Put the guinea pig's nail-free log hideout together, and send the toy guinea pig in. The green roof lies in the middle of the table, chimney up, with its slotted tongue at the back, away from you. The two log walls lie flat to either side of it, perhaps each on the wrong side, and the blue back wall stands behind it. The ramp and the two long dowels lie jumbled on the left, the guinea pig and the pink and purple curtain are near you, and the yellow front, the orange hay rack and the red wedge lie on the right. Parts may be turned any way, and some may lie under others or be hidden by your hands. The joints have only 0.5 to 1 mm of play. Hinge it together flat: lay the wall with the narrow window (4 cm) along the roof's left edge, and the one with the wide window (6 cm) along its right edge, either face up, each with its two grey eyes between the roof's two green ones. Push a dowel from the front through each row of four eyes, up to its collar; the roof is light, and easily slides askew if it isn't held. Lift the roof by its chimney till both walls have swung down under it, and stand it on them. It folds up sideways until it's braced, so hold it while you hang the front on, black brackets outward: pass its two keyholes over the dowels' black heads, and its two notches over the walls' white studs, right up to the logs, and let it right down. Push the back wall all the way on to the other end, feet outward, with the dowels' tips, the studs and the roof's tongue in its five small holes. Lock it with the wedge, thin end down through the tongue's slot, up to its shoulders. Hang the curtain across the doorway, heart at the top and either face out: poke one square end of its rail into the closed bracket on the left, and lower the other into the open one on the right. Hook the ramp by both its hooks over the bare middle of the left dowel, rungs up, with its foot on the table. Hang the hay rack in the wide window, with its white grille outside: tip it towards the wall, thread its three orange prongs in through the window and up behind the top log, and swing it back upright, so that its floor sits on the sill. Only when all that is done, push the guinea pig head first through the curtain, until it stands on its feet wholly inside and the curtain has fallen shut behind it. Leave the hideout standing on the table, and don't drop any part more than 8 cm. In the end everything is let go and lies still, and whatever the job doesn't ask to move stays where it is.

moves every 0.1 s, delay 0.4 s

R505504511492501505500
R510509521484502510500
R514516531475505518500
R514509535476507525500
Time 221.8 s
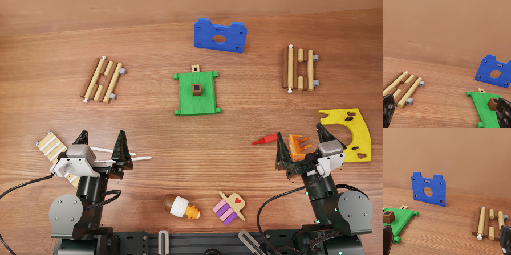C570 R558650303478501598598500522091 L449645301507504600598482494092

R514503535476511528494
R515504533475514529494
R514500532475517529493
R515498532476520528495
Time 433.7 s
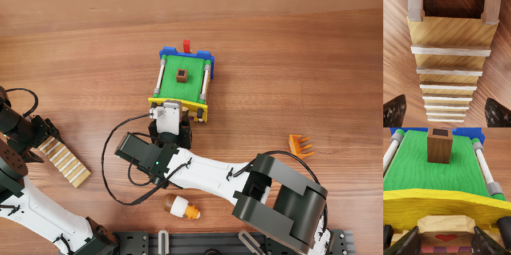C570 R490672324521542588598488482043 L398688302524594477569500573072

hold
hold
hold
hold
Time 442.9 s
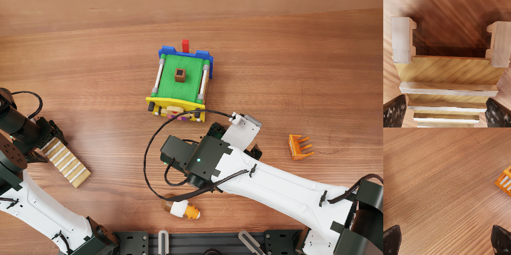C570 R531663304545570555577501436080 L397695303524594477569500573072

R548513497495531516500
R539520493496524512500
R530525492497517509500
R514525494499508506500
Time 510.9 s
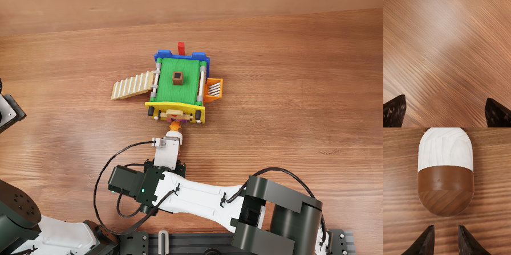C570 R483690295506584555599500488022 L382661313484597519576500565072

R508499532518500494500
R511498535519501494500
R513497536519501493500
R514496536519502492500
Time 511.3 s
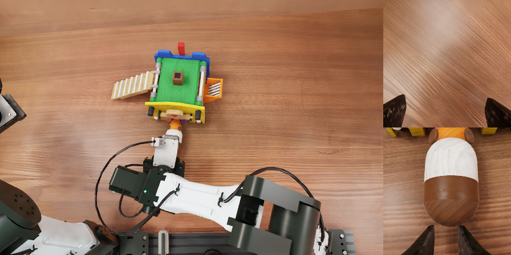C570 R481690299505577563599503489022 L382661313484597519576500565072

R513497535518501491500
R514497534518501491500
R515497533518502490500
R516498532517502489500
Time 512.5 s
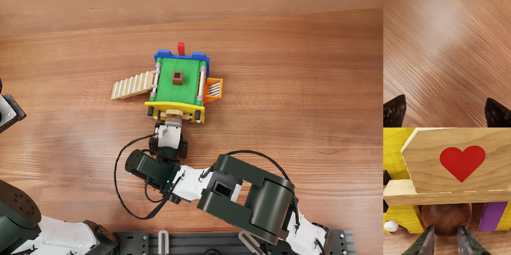C570 R483689323507533594599508490022 L382661313484597519576500565072

R509504511501501492500
R508503511502501494500
R507502512502501495500
R507503511501501495500
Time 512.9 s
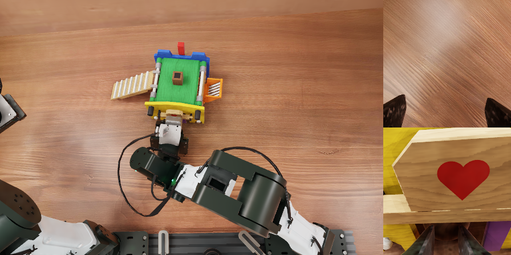C570 R484689327508526596599506490022 L382661313484597519576500565072

R507503511501501495500
R506503510501501496500
R506503509500501496500
R506502507500501497500
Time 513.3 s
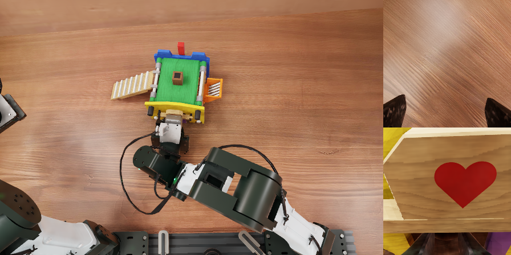C570 R485689328509522597599504490022 L382661313484597519576500565072

R505501507
R505501507
R505501506
R504501505
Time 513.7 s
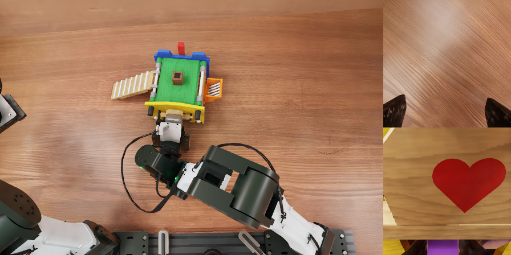C570 R485690329510521597599502490022 L382661313484597519576500565072

R502501503
hold
hold
hold
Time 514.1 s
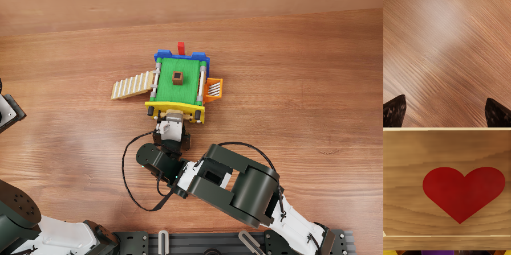C570 R486690331511521597599501489022 L382661313484597519576500565072

hold
hold
hold
R498496496
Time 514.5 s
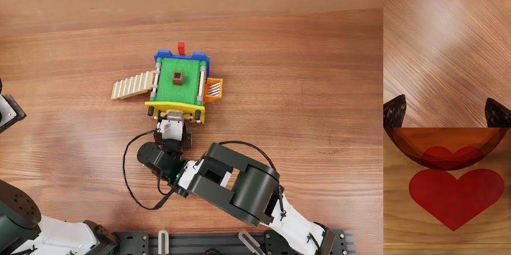C570 R487690331511521597599500488022 L382661313484597519576500565072

R496491493500499502500
R496491485
R495490479501499503500
R494487473501500504500
R492482471502501506500
R489479469500501508500
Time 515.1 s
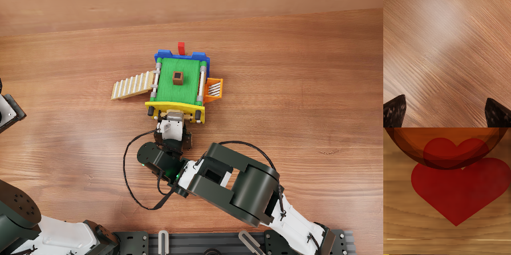C570 R487691331511521597599498489022 L382661313484597519576500565072

R488476469498501510500
R487473470495501513500
R485471474494502517500
R480469479495501521500
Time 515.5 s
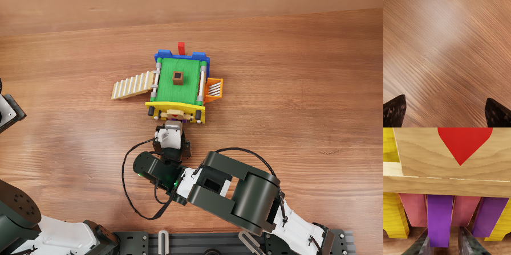C570 R486692324511524596599494490022 L382661313484597519576500565072

R479472483496501522500
R482478485496501518500
R485482486496501515500
R485482487496501513500
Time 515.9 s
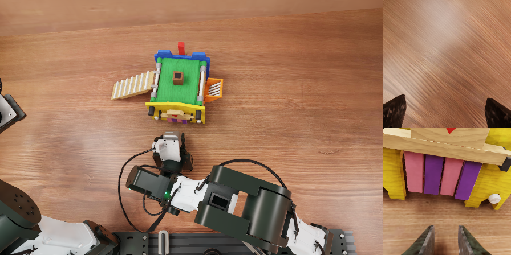C570 R488692314514534593598486490022 L382661313484597519576500565072

R484480488497500513500
R483479489497500513500
R485479489497500511500
R485479491498500510500
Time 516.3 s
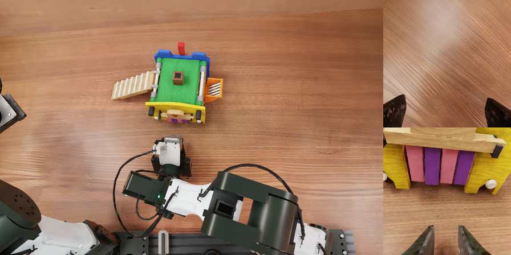C570 R488691310514542590599490489022 L382661313484597519576500565072

R484478494500499511500
R483477496502499511500
R485477497503499509500
R486478497503499509500
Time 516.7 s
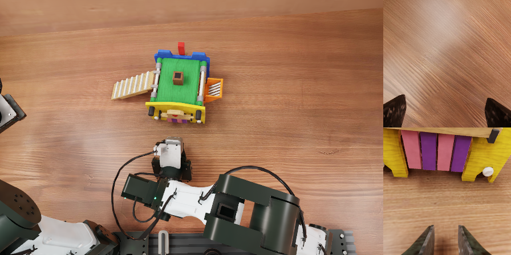C570 R488692307515548586599491488022 L382661313484597519576500565072

R486478497503499508500
R488481498503500507500
R492487499502500505500
R498495500
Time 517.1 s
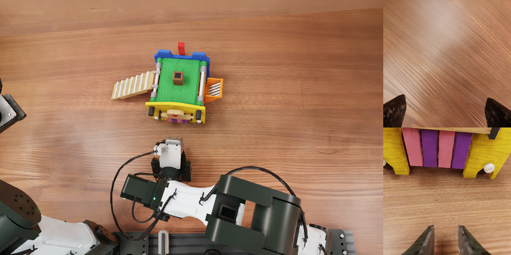C570 R487692306514550586599493488022 L382661313484597519576500565072

hold
hold
hold
R501500500500500499540
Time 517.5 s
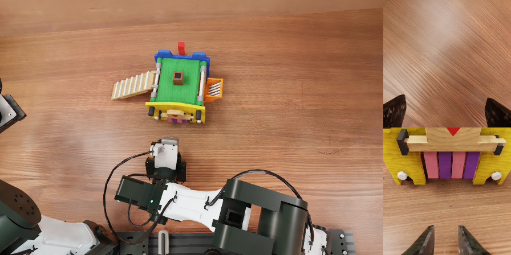C570 R484687306509549587599501489022 L382661313484597519576500565072

R501500500500500499540
R501500500500500499537
R500500500500500500519
R500500500500500500509
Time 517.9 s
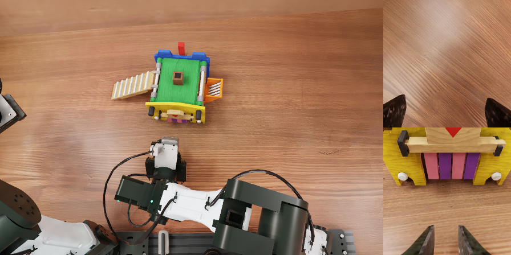C570 R484687306509549587599501489033 L382661313484597519576500565072

hold
hold
hold
hold
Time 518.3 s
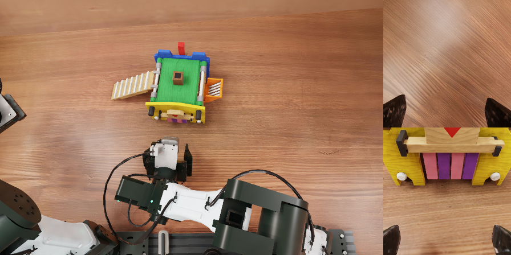C570 R484687306510548587599500489079 L382661313484597519576500565072

hold
hold
hold
hold
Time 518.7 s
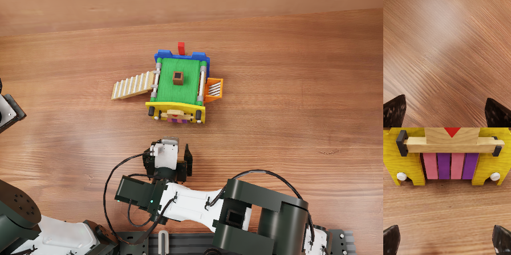C570 R484687306510548587599500489080 L382661313484597519576500565072

hold
hold
hold
hold
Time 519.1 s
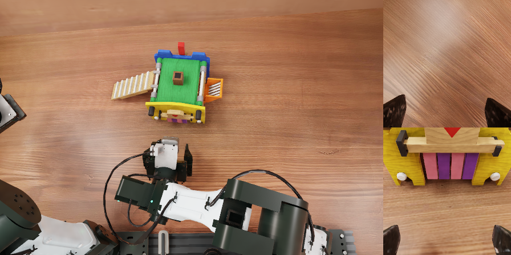C570 R484687306510548587599500489080 L382661313484597519576500565072

hold
hold
hold
hold
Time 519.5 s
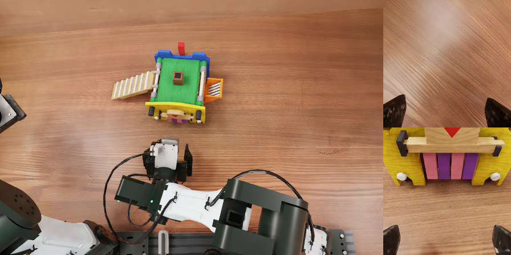C570 R484687306510548587599500489080 L382661313484597519576500565072

done
